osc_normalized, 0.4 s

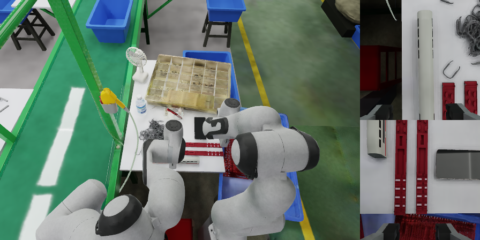R 451 -289 150, 0 0 -100, 100 1 0, 35. L 333 -31 132, 0 1 -100, 100 1 0, 52. Camera -146 -46 1158, 56 -1 -83, 2 -100 3

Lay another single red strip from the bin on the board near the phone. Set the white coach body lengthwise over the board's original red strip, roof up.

done
